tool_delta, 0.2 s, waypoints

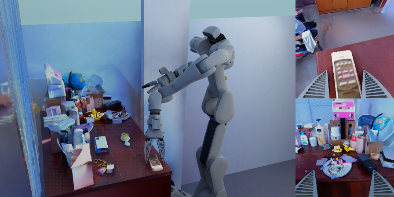R -14 686 2070, -88 37 -30, -32 1 95, 118. L 37 833 1343, -1 81 -59, -100 -5 -5, 74. Camera 853, 0 34 94, 100 0 0

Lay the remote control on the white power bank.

L500500500500500500501
